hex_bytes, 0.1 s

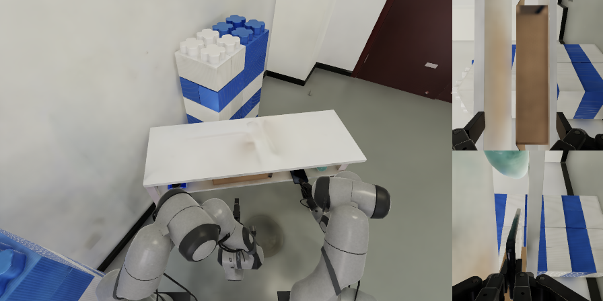R 416 1099 659, -33 -1 94, 2 100 2, 11. L 41 1058 510, 6 0 100, 0 100 0, 88. Camera 1706, -1 78 63, 100 1 0

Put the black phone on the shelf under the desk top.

7FD8267FF804809800FF1800800800800800800000
